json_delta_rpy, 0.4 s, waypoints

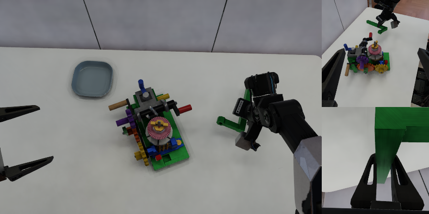R 397 -241 68, 37 5 -93, 30 94 18, 18. L 213 224 401, 41 -88 -23, -91 -42 -1, 97. Camera 71 4 894, 38 1 -93, 3 -100 0

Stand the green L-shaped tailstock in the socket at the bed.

{"right": {"position": {"x": -47.2, "y": 90.3, "z": 49.6}, "rotation": {"roll": 20.6, "pitch": 12.3, "yaw": -8.1}, "grip": 0.00}, "left": {"position": {"x": -0.2, "y": 0.0, "z": -0.2}}}
